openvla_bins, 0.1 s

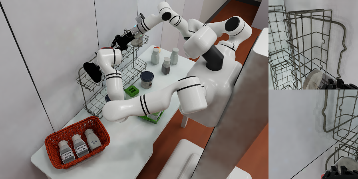R -110 -220 1230, -79 45 42, 58 78 25, 13. L -169 -155 1168, -26 -11 96, -58 -78 -24, 13. Camera 1102, 1 -68 -73

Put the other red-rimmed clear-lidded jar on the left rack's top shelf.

128 132 131 128 128 128 56 128 132 132 128 127 126 58
